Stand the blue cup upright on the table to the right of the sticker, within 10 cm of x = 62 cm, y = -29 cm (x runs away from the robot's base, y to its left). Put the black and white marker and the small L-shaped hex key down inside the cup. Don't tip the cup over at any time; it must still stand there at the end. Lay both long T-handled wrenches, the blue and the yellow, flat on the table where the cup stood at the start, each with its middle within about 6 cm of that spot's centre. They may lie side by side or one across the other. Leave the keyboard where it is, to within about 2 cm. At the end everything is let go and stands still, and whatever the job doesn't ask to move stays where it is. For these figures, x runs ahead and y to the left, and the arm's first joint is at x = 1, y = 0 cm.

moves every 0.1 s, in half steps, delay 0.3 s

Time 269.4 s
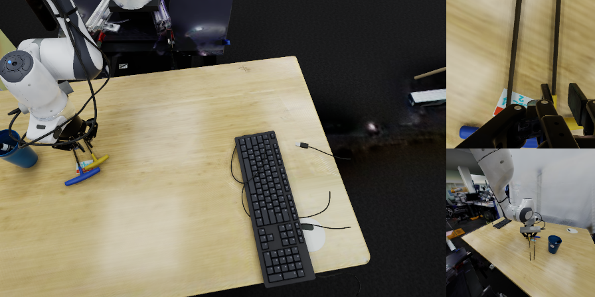C563 R396692350499600498582502557033e399544433

R507398519505498497536
R508440518505498497526
R508472515505498494516
R509494511505498494506
R509502508504498493500
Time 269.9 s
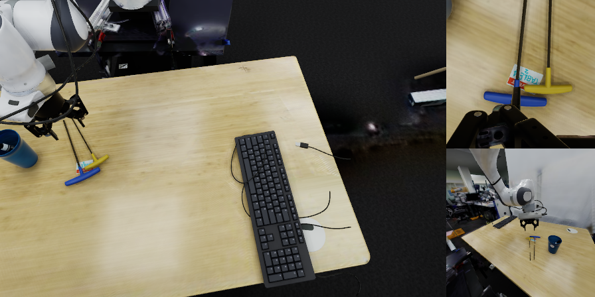C563 R395668351497600499583503556085e401532443

R507502504502498494500
R507500501502496494500
R506500500
R504500498
hold
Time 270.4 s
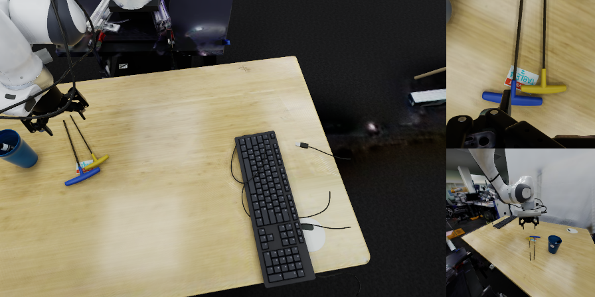C563 R396668352499600500582501557088e402530445

R501498496
R498498496
R498498496
R498500496
hold
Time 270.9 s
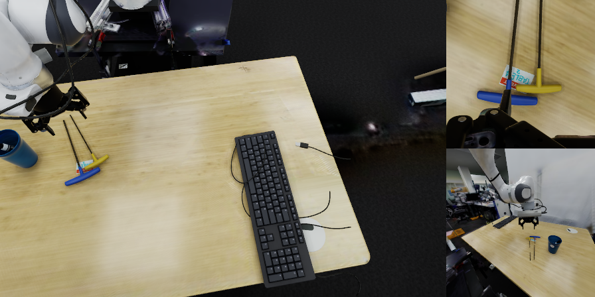C563 R396668352500600500582500557088e402530445

hold
hold
hold
hold
hold
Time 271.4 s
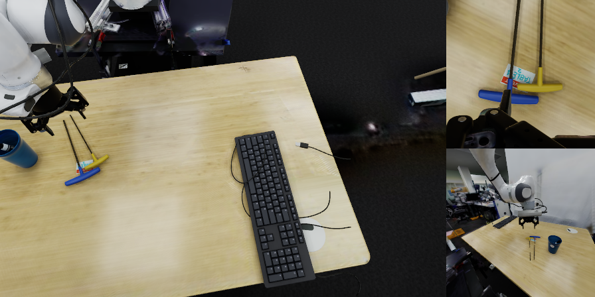C563 R396668352500600500582500557088e401530445

hold
hold
hold
hold
hold
